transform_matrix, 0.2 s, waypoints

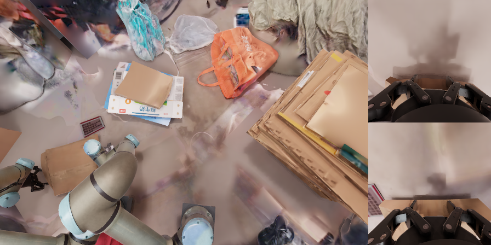R 263 397 50, -12 29 -95, -92 -39 0, 87. L 112 717 45, 16 -24 -96, 84 55 0, 83. Camera 241 -193 1255, 23 8 -97, 10 -99 -6
right matrix: 0.373 -0.920 -0.119 0.263 -0.873 -0.392 0.290 0.397 -0.313 -0.005 -0.950 0.050; gripper: 0.087
left matrix: -0.523 0.837 0.162 0.112 0.801 0.547 -0.244 0.717 -0.293 0.002 -0.956 0.045; gripper: 0.083

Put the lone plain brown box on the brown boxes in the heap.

right matrix: 0.344 -0.933 -0.111 0.269 -0.879 -0.361 0.311 0.388 -0.330 -0.010 -0.944 0.087
left matrix: -0.495 0.856 0.152 0.131 0.819 0.517 -0.249 0.708 -0.292 0.001 -0.957 0.085
